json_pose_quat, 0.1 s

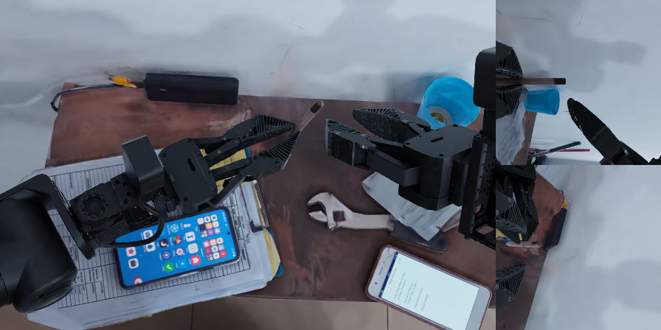R 420 -54 178, 54 59 -60, 47 -80 -37, 40. L 429 3 113, 51 -86 -8, -86 -51 -1, 9. Camera 163 39 775, 32 2 -95, 6 -100 0
{"right": {"position": [0.420, -0.054, 0.178], "rotation": [0.273, -0.880, -0.155, -0.355], "gripper": 0.040}, "left": {"position": [0.429, 0.003, 0.113], "rotation": [0.334, 0.636, -0.367, 0.591], "gripper": 0.009}}

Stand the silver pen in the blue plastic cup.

{"right": {"position": [0.417, -0.049, 0.178], "rotation": [0.281, -0.879, -0.152, -0.353]}, "left": {"position": [0.428, 0.000, 0.109], "rotation": [0.338, 0.634, -0.363, 0.593], "gripper": 0.000}}
